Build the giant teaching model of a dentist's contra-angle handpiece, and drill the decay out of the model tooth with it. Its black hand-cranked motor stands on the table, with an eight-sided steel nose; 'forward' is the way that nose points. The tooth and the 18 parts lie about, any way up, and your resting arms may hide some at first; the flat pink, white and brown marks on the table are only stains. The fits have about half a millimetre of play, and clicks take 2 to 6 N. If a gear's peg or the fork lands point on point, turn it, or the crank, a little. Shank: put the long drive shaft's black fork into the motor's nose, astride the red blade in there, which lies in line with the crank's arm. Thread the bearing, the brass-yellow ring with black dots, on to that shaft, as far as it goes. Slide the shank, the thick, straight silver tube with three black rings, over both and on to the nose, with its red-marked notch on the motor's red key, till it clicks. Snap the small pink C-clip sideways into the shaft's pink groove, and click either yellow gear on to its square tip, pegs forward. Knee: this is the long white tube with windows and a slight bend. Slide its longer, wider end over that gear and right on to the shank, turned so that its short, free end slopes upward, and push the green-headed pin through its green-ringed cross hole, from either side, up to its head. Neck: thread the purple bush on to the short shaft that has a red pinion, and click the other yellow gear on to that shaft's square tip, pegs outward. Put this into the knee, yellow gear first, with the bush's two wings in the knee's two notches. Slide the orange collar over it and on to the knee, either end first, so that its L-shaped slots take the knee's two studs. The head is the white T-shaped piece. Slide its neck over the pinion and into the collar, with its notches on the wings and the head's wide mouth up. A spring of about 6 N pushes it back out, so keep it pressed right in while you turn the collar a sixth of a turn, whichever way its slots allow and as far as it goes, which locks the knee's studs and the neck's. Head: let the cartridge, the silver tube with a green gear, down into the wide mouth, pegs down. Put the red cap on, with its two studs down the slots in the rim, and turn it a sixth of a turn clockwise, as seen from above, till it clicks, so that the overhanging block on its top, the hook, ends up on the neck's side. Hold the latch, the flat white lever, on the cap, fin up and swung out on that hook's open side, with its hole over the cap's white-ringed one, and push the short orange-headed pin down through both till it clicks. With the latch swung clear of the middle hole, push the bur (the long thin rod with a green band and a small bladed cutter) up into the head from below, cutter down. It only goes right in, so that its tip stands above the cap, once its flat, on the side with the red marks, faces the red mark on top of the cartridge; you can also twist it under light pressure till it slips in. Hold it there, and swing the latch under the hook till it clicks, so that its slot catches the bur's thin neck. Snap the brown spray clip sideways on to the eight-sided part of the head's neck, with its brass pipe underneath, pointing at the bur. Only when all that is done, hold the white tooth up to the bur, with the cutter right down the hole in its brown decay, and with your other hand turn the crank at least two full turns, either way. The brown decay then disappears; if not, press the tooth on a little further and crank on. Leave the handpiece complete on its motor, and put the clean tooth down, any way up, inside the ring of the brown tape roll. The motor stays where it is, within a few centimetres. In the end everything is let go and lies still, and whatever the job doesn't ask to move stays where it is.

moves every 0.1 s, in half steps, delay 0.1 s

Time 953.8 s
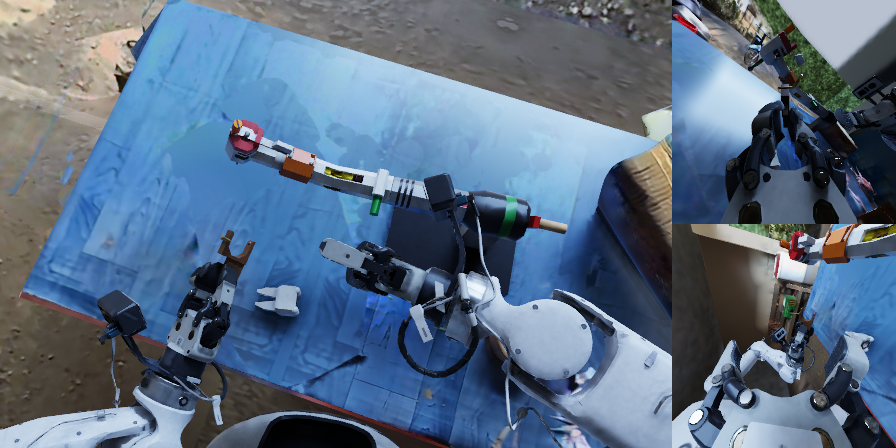C572 R503650296412512546521597515119e611622213 L465674295540488591563432463006e370645226

R532496501505500511500 L502498506497500488495
R513504503 L504498513492500477495
L507494523484498457495
L510490528477500442495
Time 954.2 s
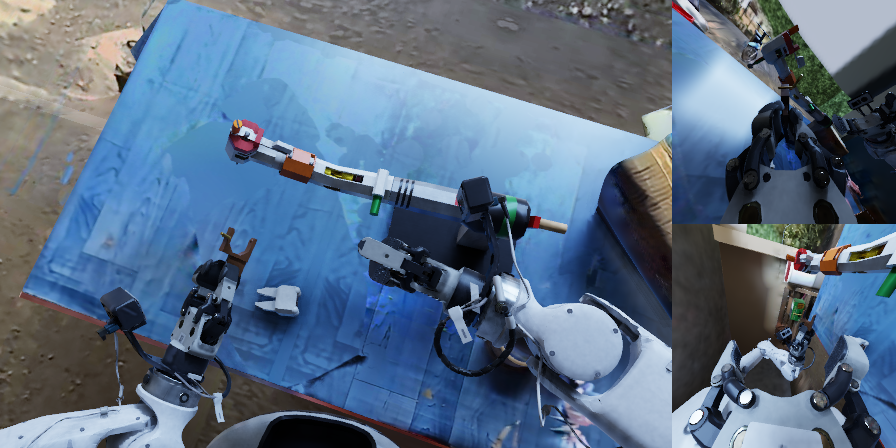C572 R507650296411507546516597518119e612622209 L466673297538488592550419469006e371646227

L510490526475500434495
L509492524475500434495
L508494523475500434495e519530480
L508492523475500434495e519528478
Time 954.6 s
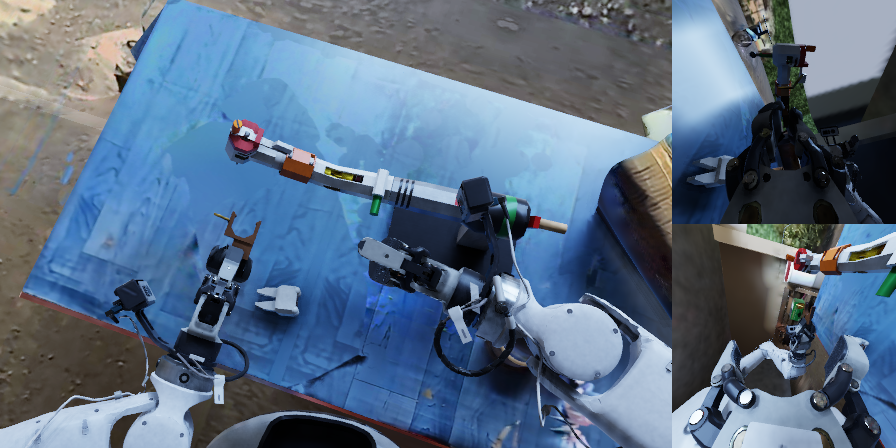C572 R507650296411507546516597518119e612622209 L468672302533488594505401485006e375651226

L504494522473498433495
L506492521475500432495
L508490521475500434495
L510490520475500434495
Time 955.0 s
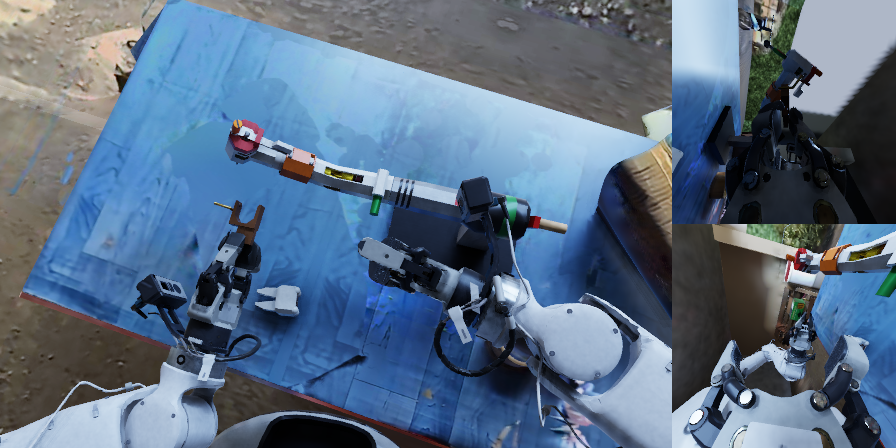C572 R507650296411507546516597518119e612622209 L469672306527493596458409505006e378655224

L510486522477500432495e519522486
L510486522477500432495e521524478
L507486525475500434495
L510486528476500436495
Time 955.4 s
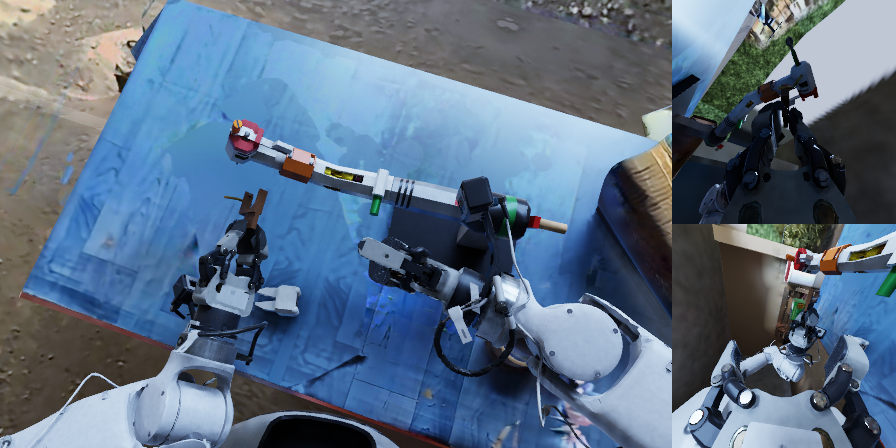C572 R507650296411507546516597518119e612622209 L471671311526499597421443521006e383660221

L512484536484500450495e534532472
L513484538490498465495e543540461
L500500531493496481495
L501500525
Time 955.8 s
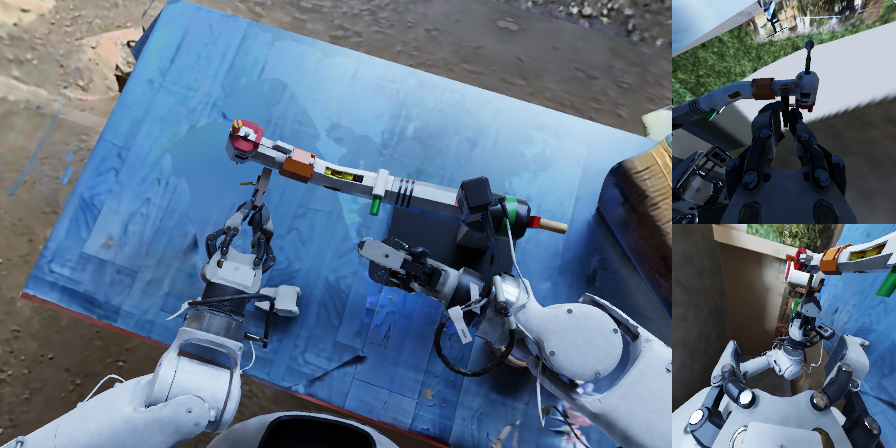C572 R507650296411507546516597518119e612622209 L474668317525501597408468524006e388664218

L499502513e513510488
L500498506e510510485
hold
hold
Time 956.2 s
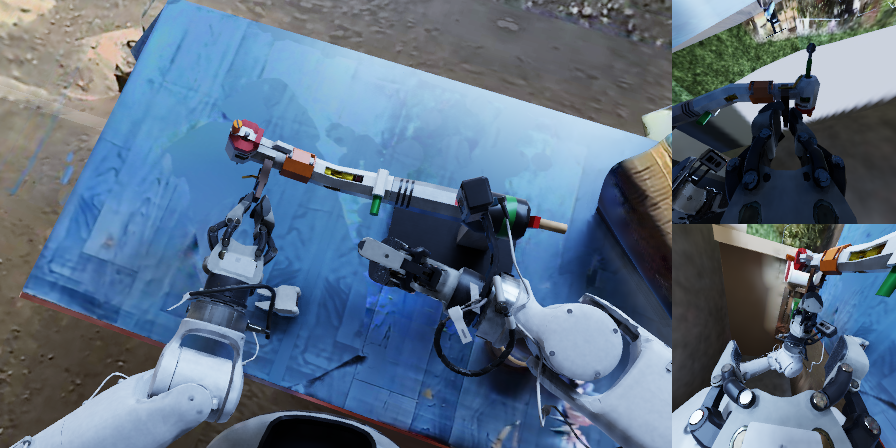C572 R507650296411507546516597518119e612622209 L474668319525501597408468524006e390666217

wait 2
L501498502502500499495
L501498504506502498495
L499500504506502498495
L499504504504500499495e516512475
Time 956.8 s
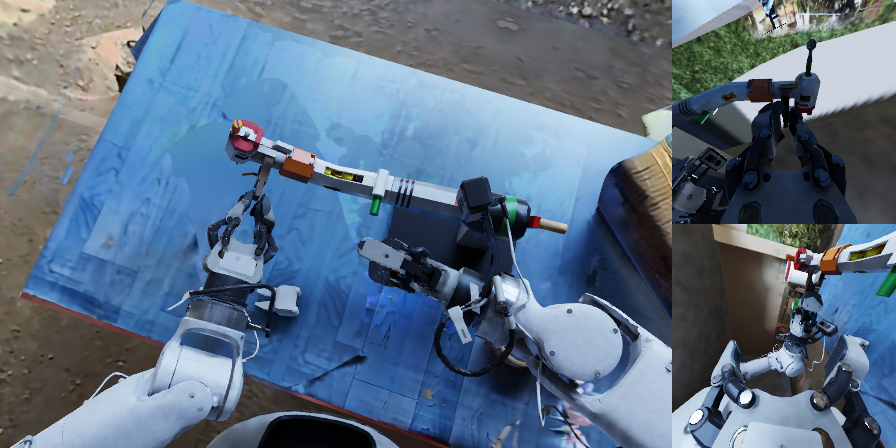C572 R507650296411507546516597518119e612622209 L474668319526497596408468524006e391666216

L500502508e522516475
L499504513
L499500513
L504498513
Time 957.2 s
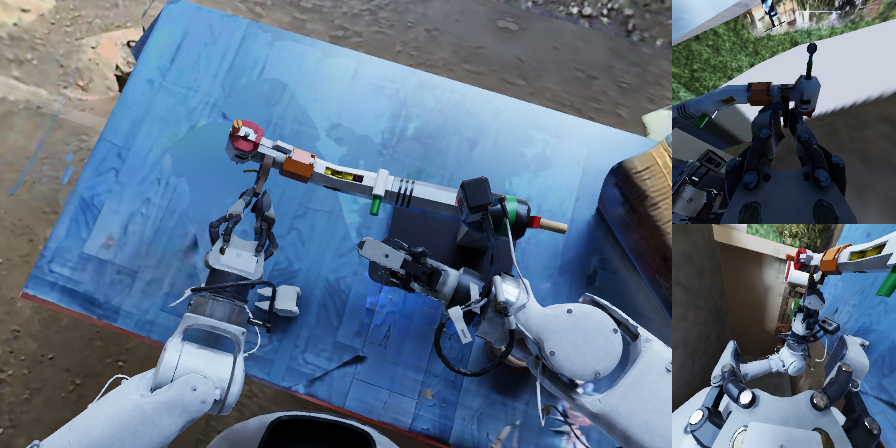C572 R507650296411507546516597518119e612622209 L475668321526497596408468524006e394668214

L504498513
L502498514e515508494
L502498514e517508493
L502500514
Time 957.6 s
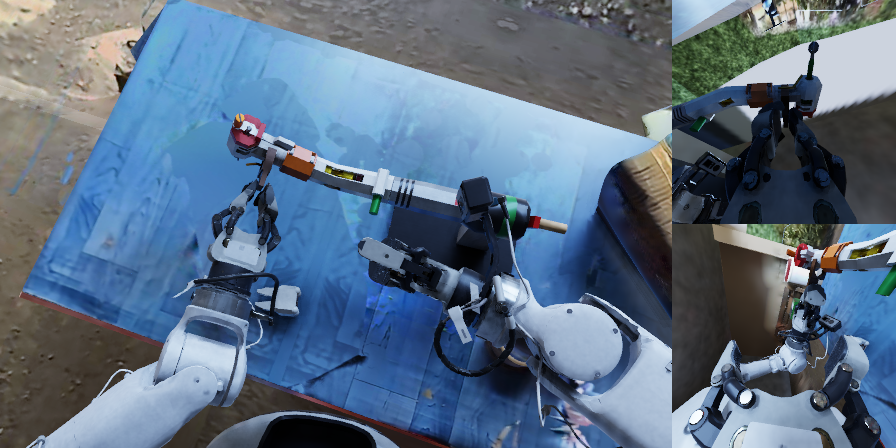C572 R507650296411507546516597518119e612622209 L475668324526497596408468524006e396669215

L501500512
L502498514
L502498516
L502498514
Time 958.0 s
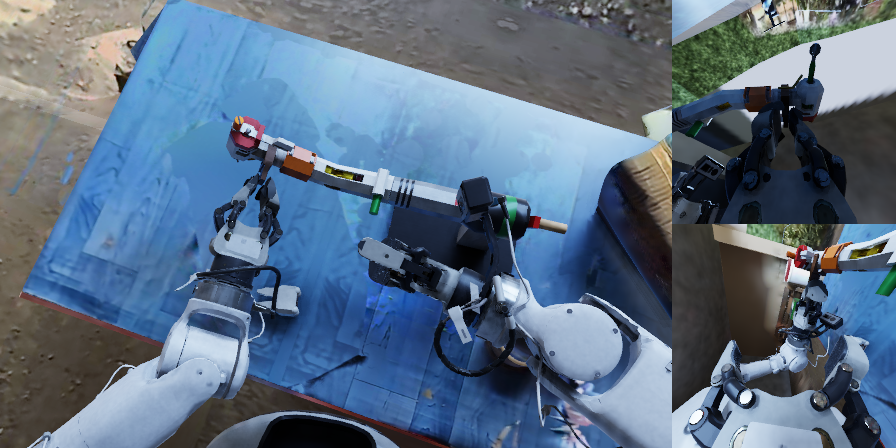C572 R507650296411507546516597518119e612622209 L476668326526496596408468524006e397670215

L502498508
hold
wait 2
L500500500500500500516
L500500500500500500516
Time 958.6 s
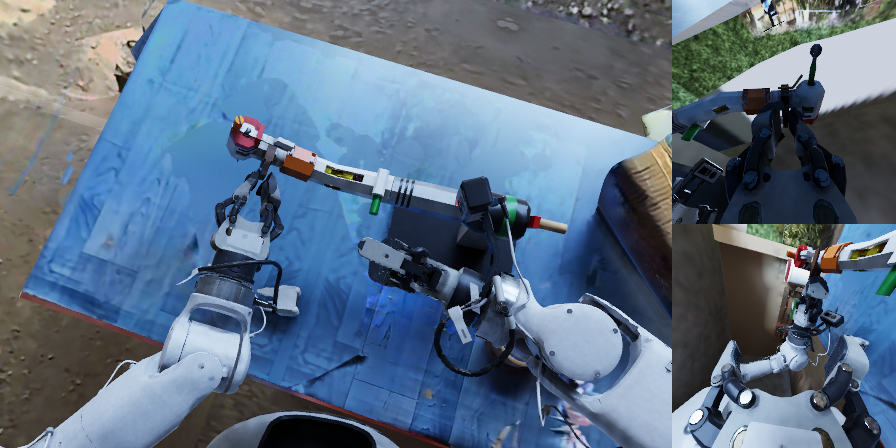C572 R507650296411507546516597518119e612622209 L476668327526496596408468524008e398670216

L500500500500500500513
hold
hold
hold
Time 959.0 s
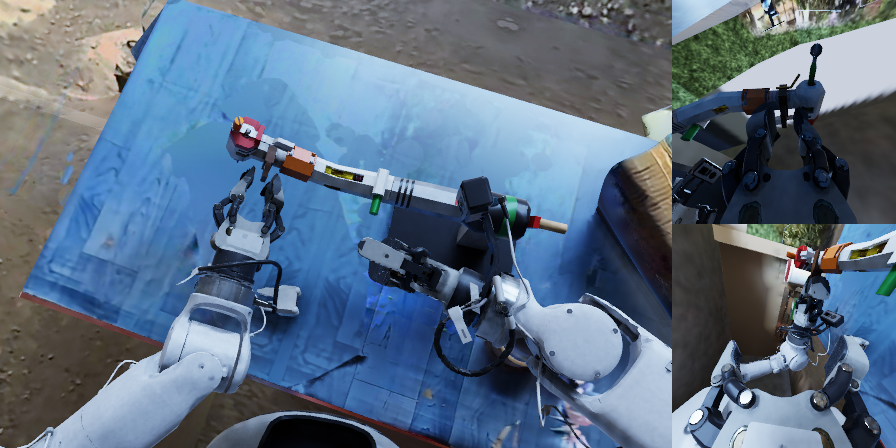C572 R507650296411507546516597518119e612622209 L476668327526496596408468524021e398670216

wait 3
R501490487508498492460 L497500490
R503482474515498485460 L495502481
R520466459530496473460 L489504455503500503500
R533462449541496461460 L484506436504500505500
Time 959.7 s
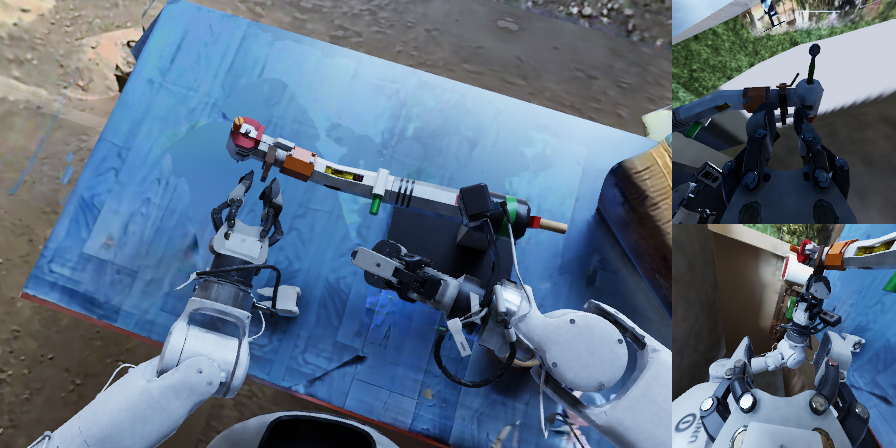C572 R507647291411512544527592528077e614620204 L475668323525495597408467523021e396669213

R548462455550494455460 L490516422511502524540
R558468463550494455472 L496520418522502540540e475488442
R570476476550496455488 L500528425525506551538e477486446
R572480482550494455500 L500530435525508559519
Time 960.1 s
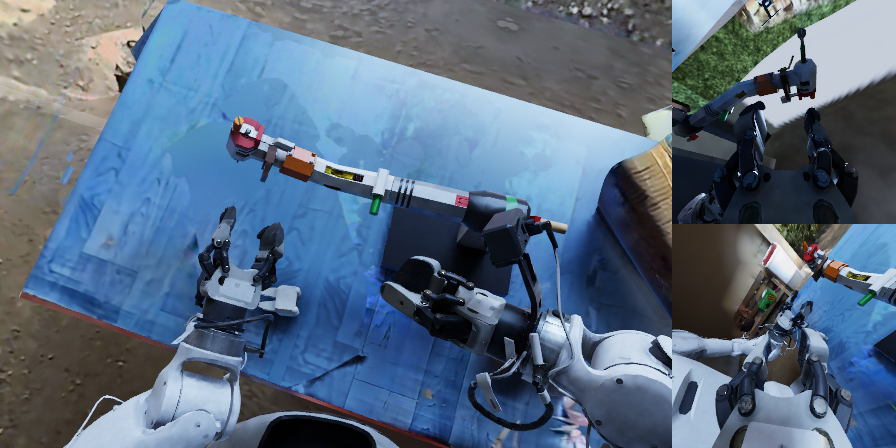C572 R518642282415525547551564558036e617614190 L474670308529488595420443518062e389666206

R576486489549494453500 L500528448526514563508
R579490494549494453500 L503528453526518563500
R582496498549496453500 L501524460524524562500e448460500
R584500501550496455500 L502524464522528562500e443454506
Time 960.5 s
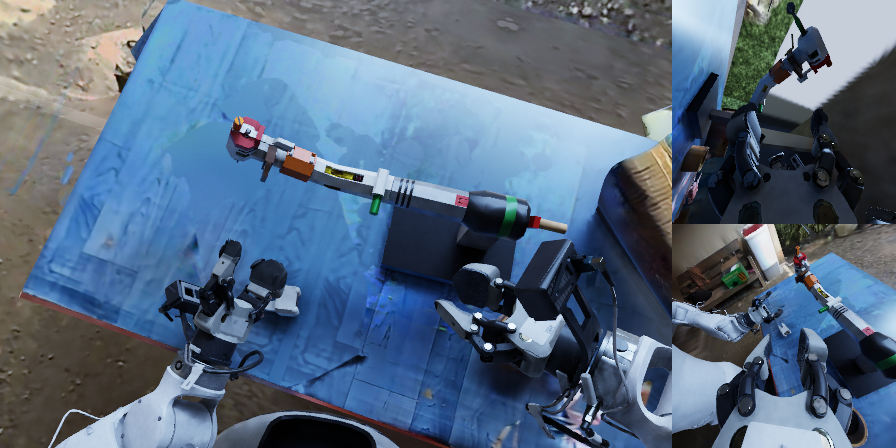C572 R533641280423536553562519576036e617612176 L475675298547488587456411511069e380659204

R582504504550494455500 L500516471519530561500
R583508508548496455500 L503514472517534560500
R585512513548496455500 L505508474517538560500
R585518515546496456500 L504508478514540558500
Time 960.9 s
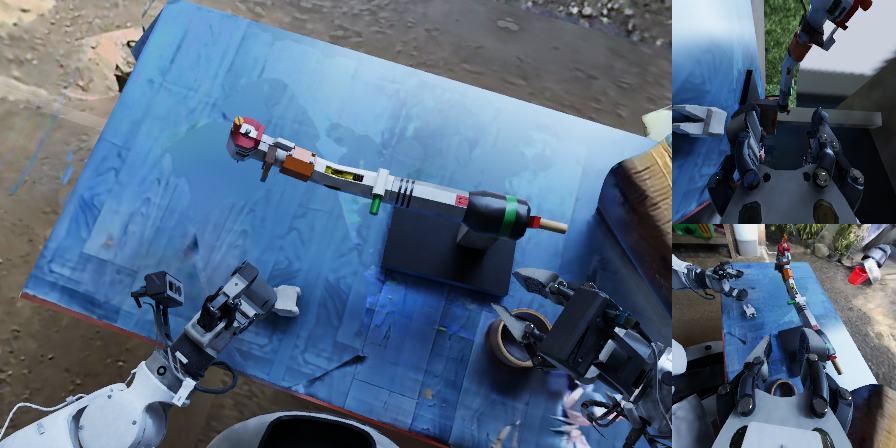C572 R549642281433538563556470578036e615612167 L476680292569504572501400505069e369647209

R585528520546496456500 L503506481512542557500
R582532525546496456500 L503504482512544557500
R577544530544496456500 L504504484511546555500e478448541
R574552535542496457500 L504504486509546556500e491466540
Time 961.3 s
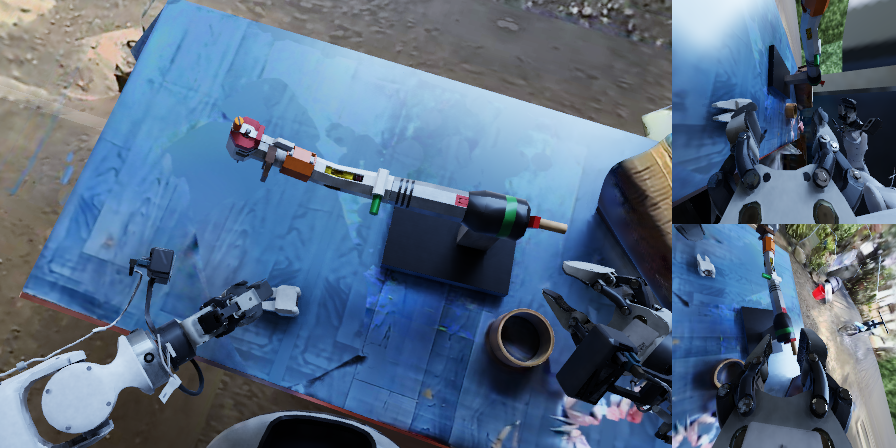C572 R565648287443534574536429561036e614612164 L477683287581532548541409492069e362636219

R562566543538494458500 L504504491507546554500
R551574550535494461500 L507500494506546552500
R532566539523496473500 L507502496506548550500
R520554528514498484500 L509502495505548548500
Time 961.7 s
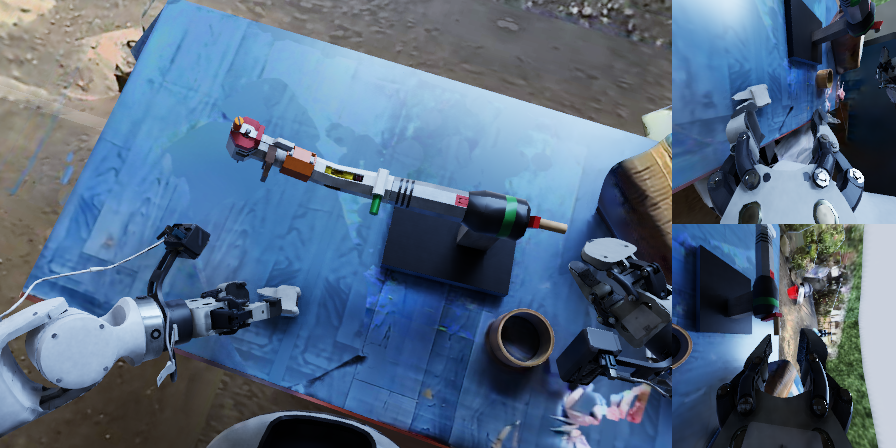C572 R576660296449529581513409540036e616613170 L477687284574563521567432470069e365633229

R508530514506498492500 L508504500505548548500
R505516503 L510504499503550549500
R501504498 L511504503503552547500
L511506503505552546500
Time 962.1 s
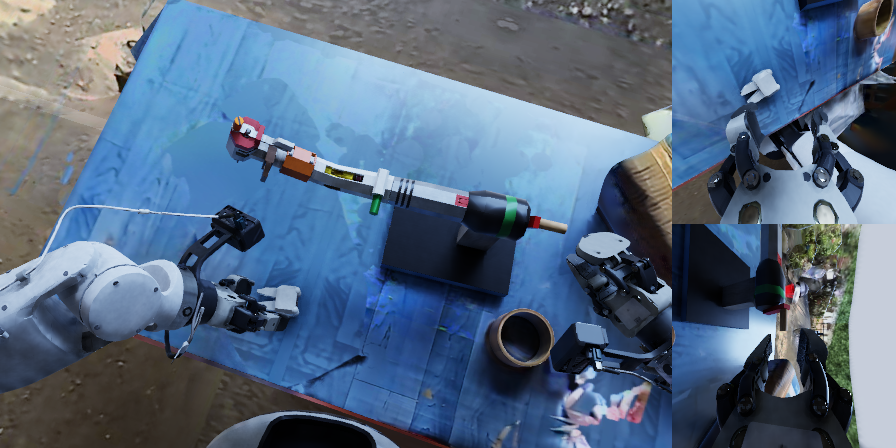C572 R577663298449528581509408538036e617613174 L477689282550586498571458444069e376636246

L512510505505554546500
L513510503504556545500
L512512507506558544500
L510514507508558542500e595412587
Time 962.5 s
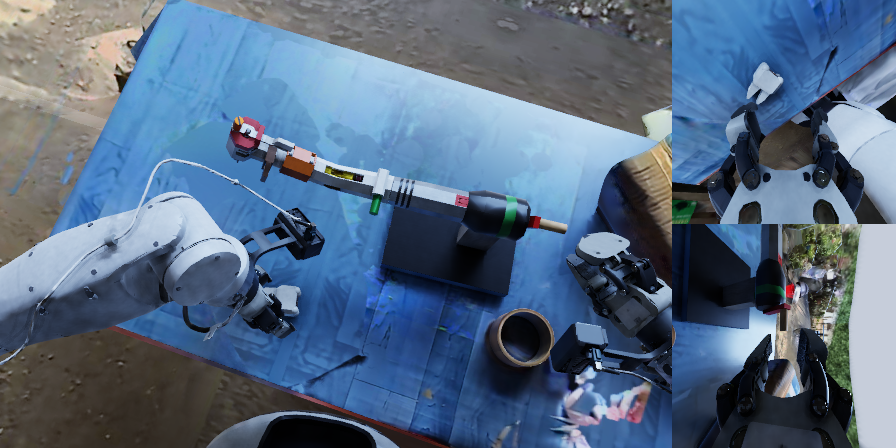C572 R577663298449528581509408538036e617613174 L479692282517598487553480417069e394631264

L508516514509560541500
L507518523513562538500
L513524525511562532500
L515526531513564530500e600448524
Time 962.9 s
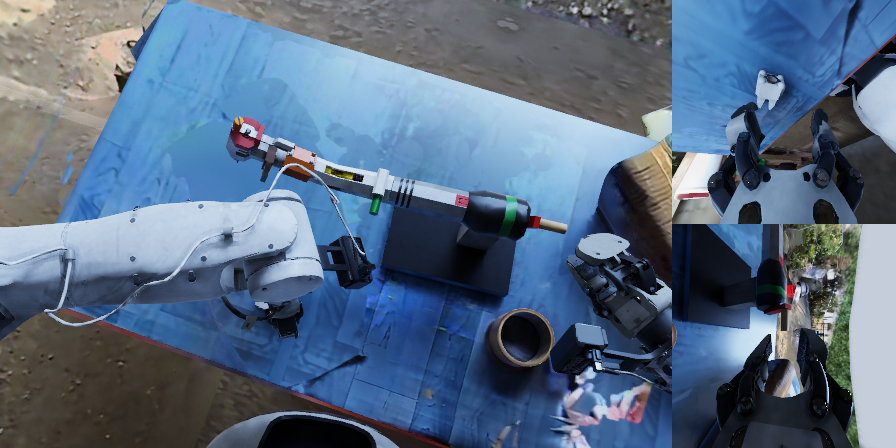C572 R577663298449528581509408538036e617613174 L482696284487599493514495401069e413618276

L514522529510548520500e577460514
L511516526508532512500
L502508516504516505500
L501504504
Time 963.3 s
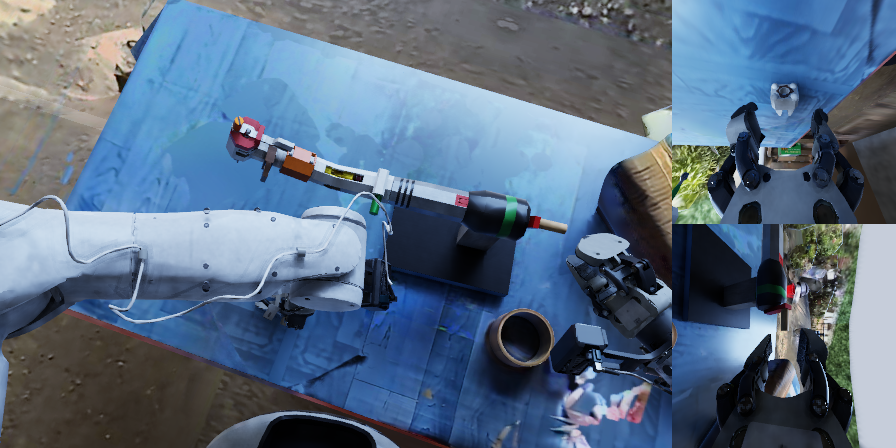C572 R577663298449528581509408538036e617613174 L484700289477597502489500401069e425612279

hold
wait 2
L496508501
L494518502501498502500
L489532499e513488501
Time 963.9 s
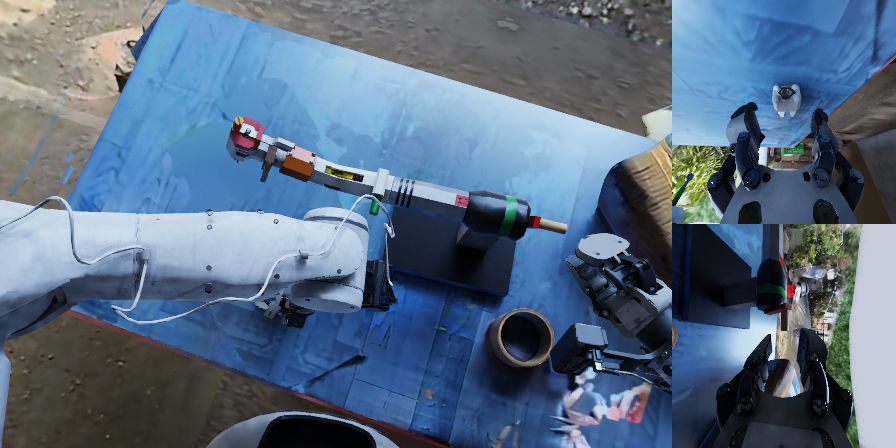C572 R577663298449528581509408538036e617613174 L483701289477597503489500401069e425612279

L487542499e515486502
L483538505
L487534504
L494526500e517488501
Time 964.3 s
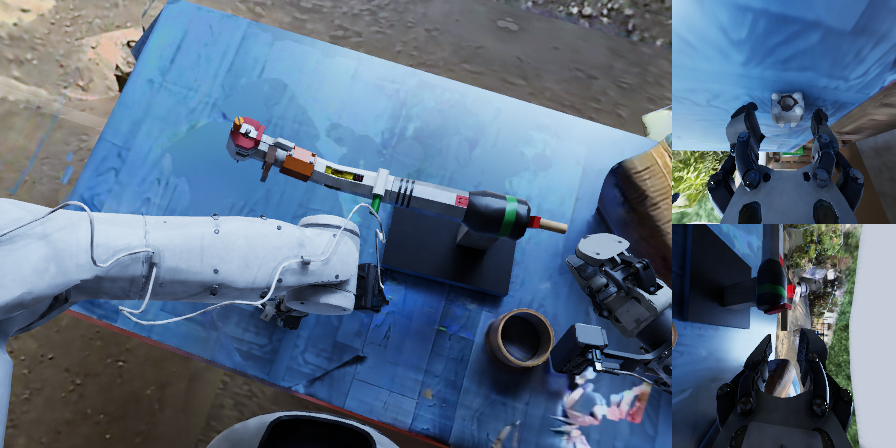C572 R577663298449528581509408538036e617613174 L481709290476597503489501401069e427611279

L497518497e521478502
L497504505
hold
L500500500501498502460
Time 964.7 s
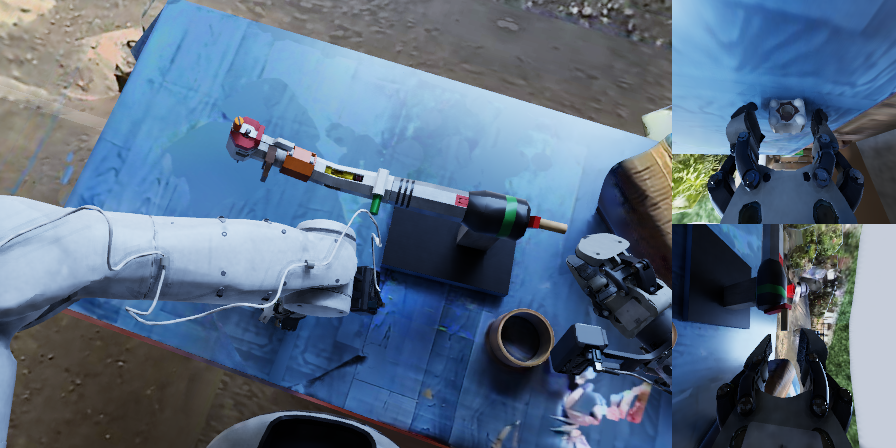C572 R577663298449528581509408538036e617613174 L480711290476597503489500401069e429609279

L501500498500500500460
L502500499500500500460
L502500499500500500460
L499500498500500500460
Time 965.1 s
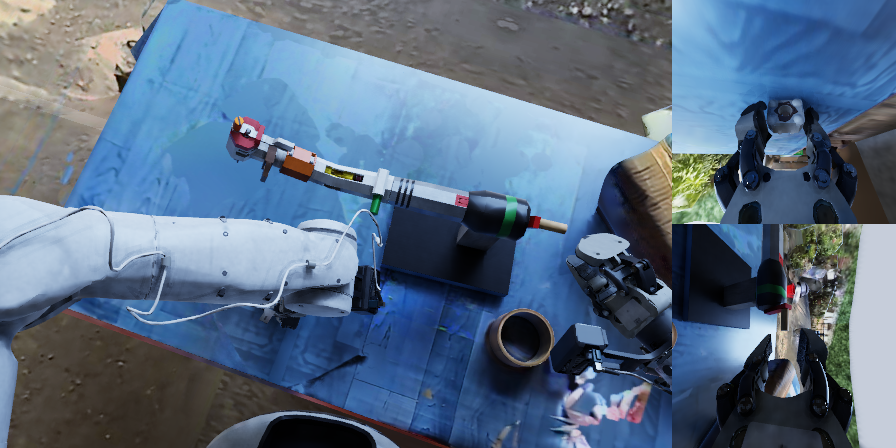C572 R577663298449528581509408538036e617613174 L480711290476597503489500401048e429609279

L499500498500500500460
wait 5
L500488500
L500478500
L480468495499496490490
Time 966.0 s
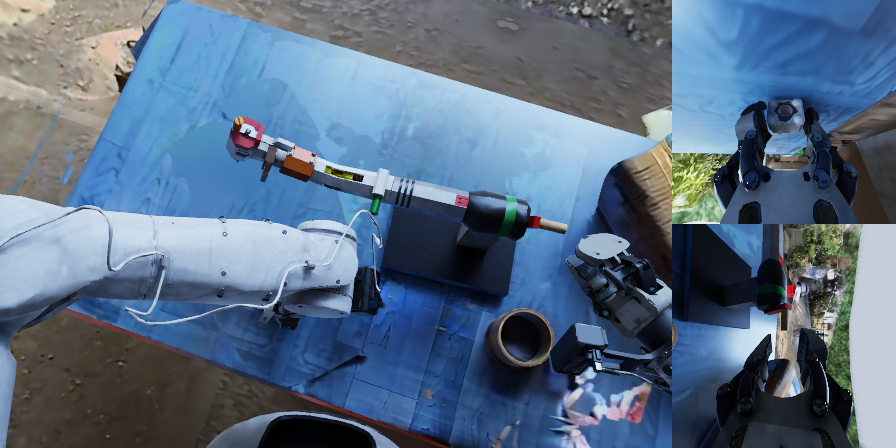C572 R577663298449528581509408538036e617613174 L480709289476597503489500401048e425607279

L462464490501494481490e422448497
L433472504504490463490e360452481
L418480517507490450490
L412484543507486444490
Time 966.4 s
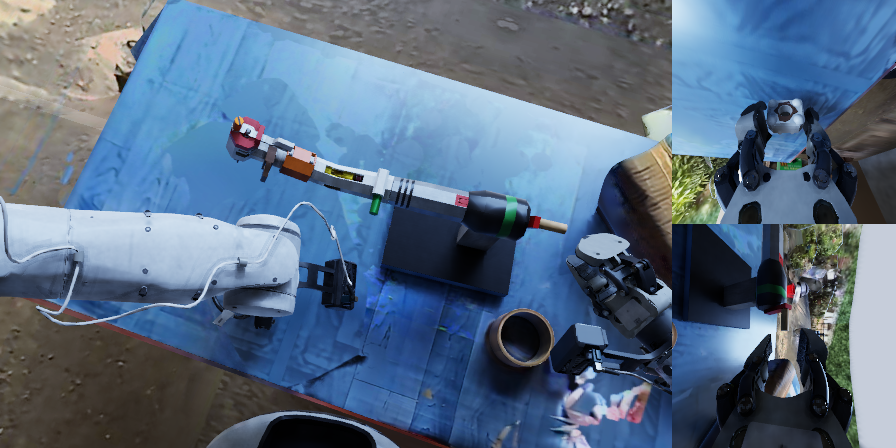C572 R577663298449528581509408538036e617613174 L469704291501600506495506400048e405601274

L427484558506488440490
L436482582508486442490
L443484591510486445490
L455484604510488447490e446536447
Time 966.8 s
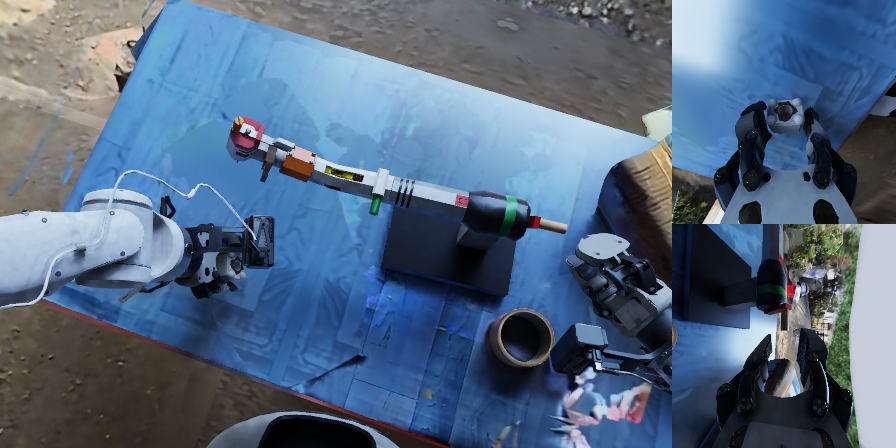C572 R577663298449528581509408538036e617613174 L458700305542590513505511401048e378603260

L463482610510488447490e471540471
L481480616512488447490
L493482616513492451490
L524480601511494457490
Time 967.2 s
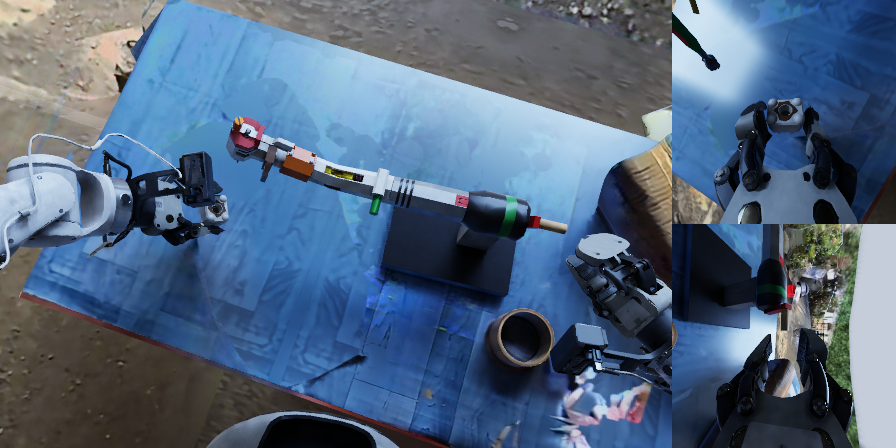C572 R577663298449528581509408538036e617613174 L456695328573565523516516403048e375610257

L545478587508494462490
L546480553506498476490e536540523
L531486529503498489490e517526510
L515492510500498494490
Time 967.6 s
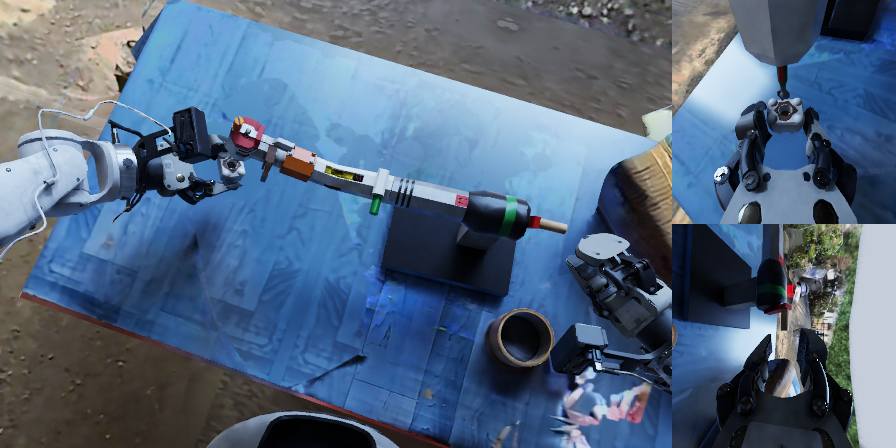C572 R577663298449528581509408538036e617613174 L463691339582550527521517404048e381616262

L507496504
hold
L503498503
L502498501
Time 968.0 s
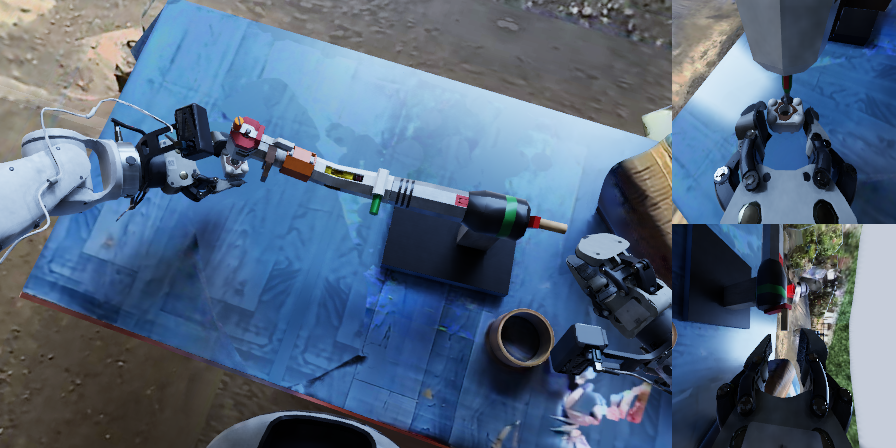C572 R577663298449528581509408538036e617613175 L464690340583549527522516404048e382617262

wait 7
R496502507500500500495 L501498502502500499490
R494506514500500500495 L502496499504500499490
R485510527 L502494499506500500490
R481514535 L503494495508500498490
R478514533 L501494496508500498490
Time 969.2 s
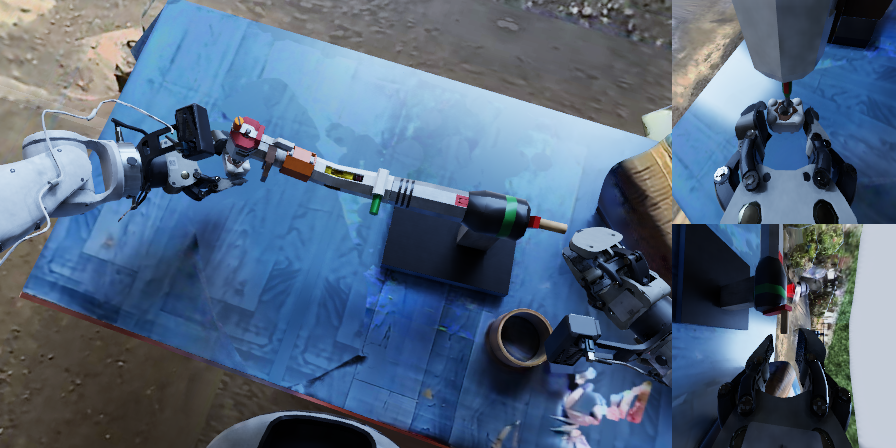C572 R575665302449528581509408538031e617614179 L465689340583547529523520405048e381617262

R481514530 L501496496
R488510522
R490508515
R496504507
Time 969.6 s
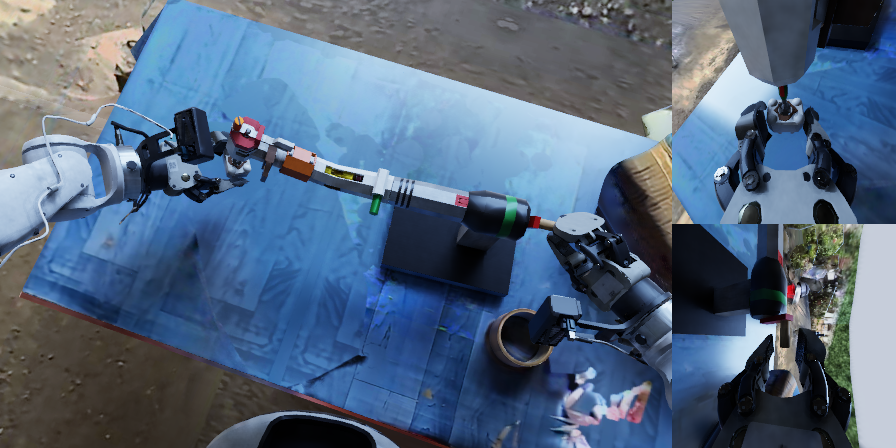C572 R572667307449529581509408538031e617615184 L465689339584546530522521405048e380617261

R497502503
R498500501500500500469
R498500501500500500469
R498500501500500500482
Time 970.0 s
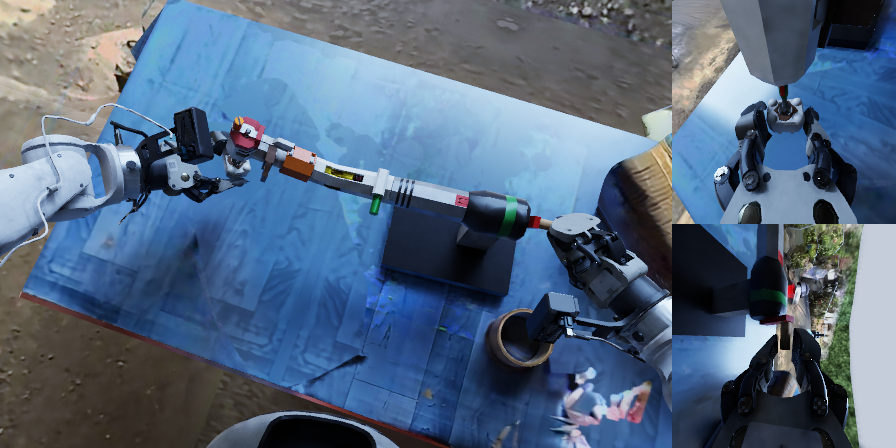C572 R572667307449529581509408538014e617615185 L465689339584546530522521405048e380617261

R498500501500500500487
R498500501500500500487
R499500502500500500487
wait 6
L502494499
L502488499
L504484499
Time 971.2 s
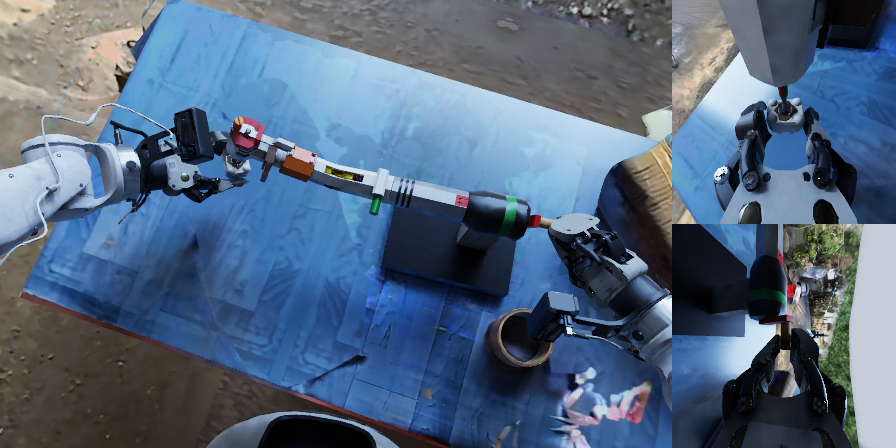C572 R572667307449529581509408538014e617615185 L465688339583546530522521405048e380616261

L506484498
L505486496
L506484498
L504484499
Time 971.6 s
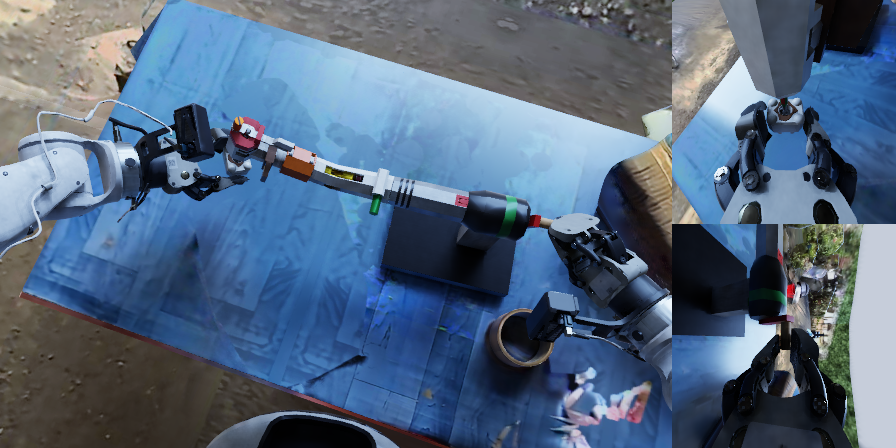C572 R572667307449529581509408538014e617615185 L465685339583547530522521405048e379615260

L506482498
L506488498
L506490500
L504494501
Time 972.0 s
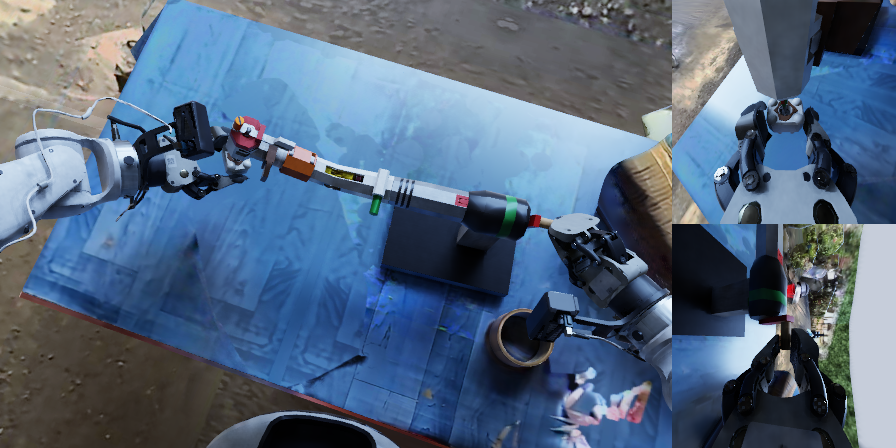C572 R572667307449529581509408538014e617615185 L466684339583547530522522405048e378615260

L504494501
L504496499
L504496499
L504496499
L504496499
L504496499
L504496499
L504496499
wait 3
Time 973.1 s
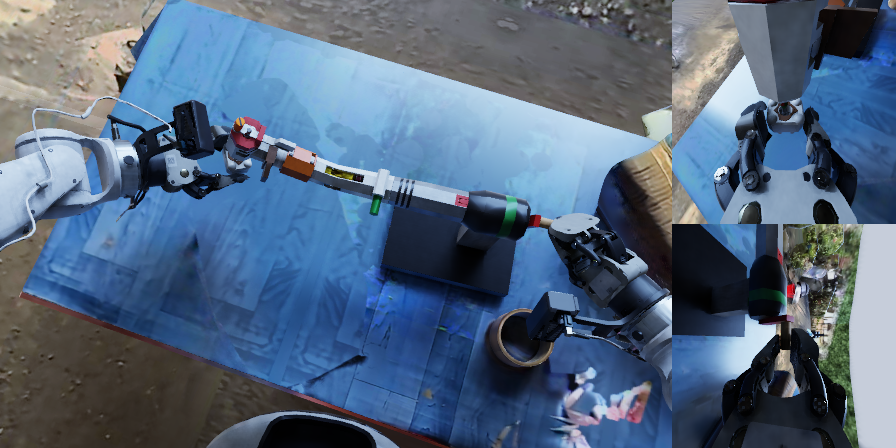C572 R572667307449529581509408538014e617615185 L466683339583546530523521405048e378614260

hold
hold
R498504492
R496506487
R490516474
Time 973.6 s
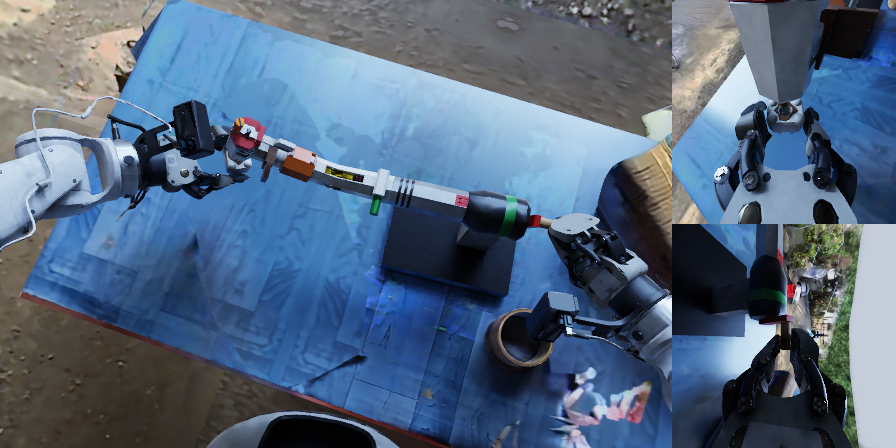C572 R572667307449528581509408538014e617615185 L466683339583546530523521405048e378614260

R488524466
R489536470
R493542477
R496548487
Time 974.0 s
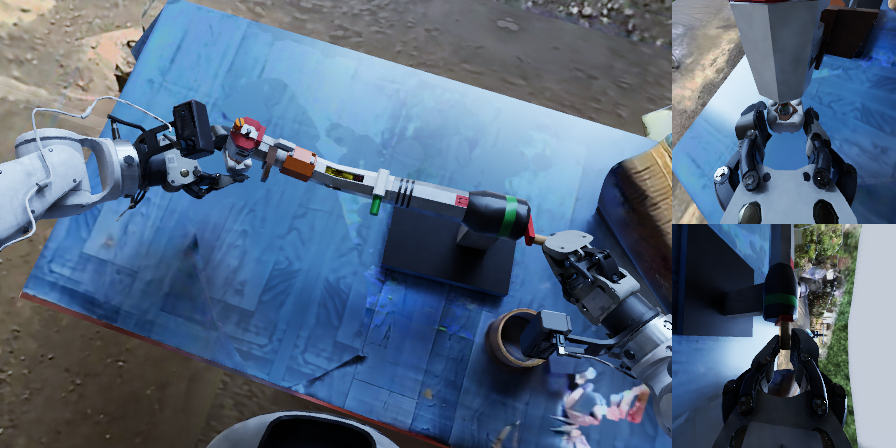C572 R571672302449528582509407537014e617616184 L466683339583546530523521405048e378614260

R496552495
R500544508
R502540516
R505534526
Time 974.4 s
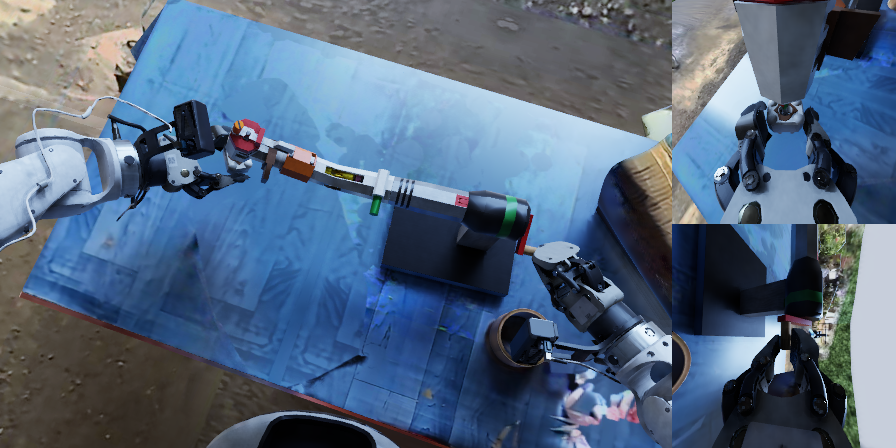C572 R571682303449529581509408538014e617618188 L466683339583546530522521405048e378614260

R507528531
R508518537
R509512539
R509500539
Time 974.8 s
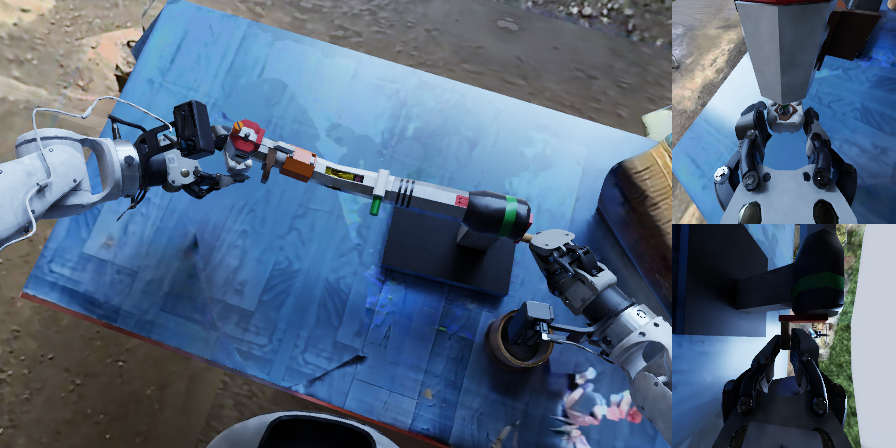C572 R573686310449529581509408538014e616620195 L466683339583546530522521405048e378614260

R509494539
R510484537
R509478533
R507470525
